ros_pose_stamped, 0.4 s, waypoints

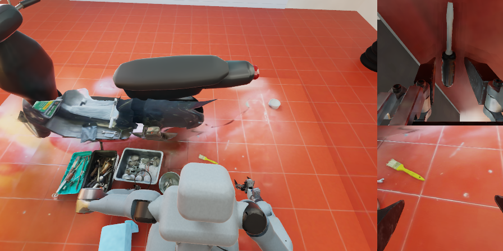R 303 -334 233, 78 22 -58, 27 -96 0, 101. L 209 493 16, 38 18 -91, -84 49 -25, 33. Camera -81 41 1512, 54 4 -84, 7 -100 1
right_pose: {position: {x: 0.3034, y: -0.3335, z: 0.2326}, orientation: {x: -0.882, y: -0.119, z: -0.453, w: 0.062}}
right_gripper: {position: 0.1014}
left_pose: {position: {x: 0.2090, y: 0.4934, z: 0.0162}, orientation: {x: -0.505, y: 0.836, z: -0.021, w: 0.213}}
left_gripper: {position: 0.0328}

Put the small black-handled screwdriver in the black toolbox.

left_pose: {position: {x: 0.2104, y: 0.4942, z: 0.0151}, orientation: {x: -0.505, y: 0.836, z: -0.021, w: 0.213}}
left_gripper: {position: 0.0195}
